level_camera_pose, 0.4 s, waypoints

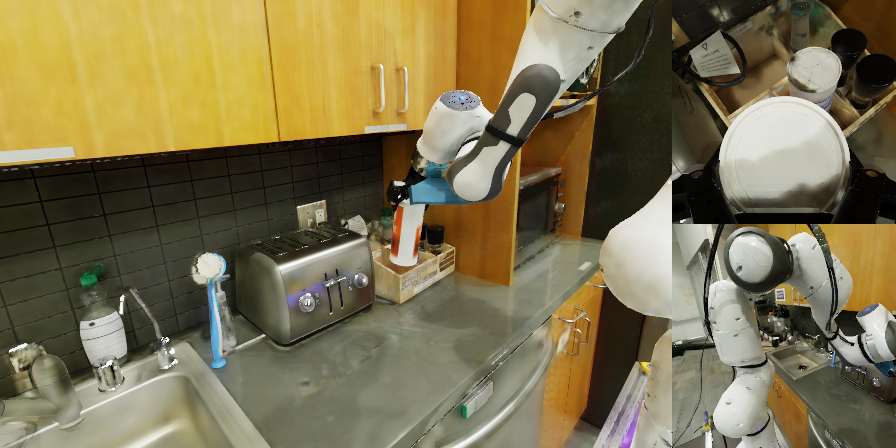R 178 216 904, -15 73 66, 99 10 11, 77. Camera 485, -2 26 96, 100 7 0
R544554476485573566599510511077

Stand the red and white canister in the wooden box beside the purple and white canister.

R540553484480571568598511517037
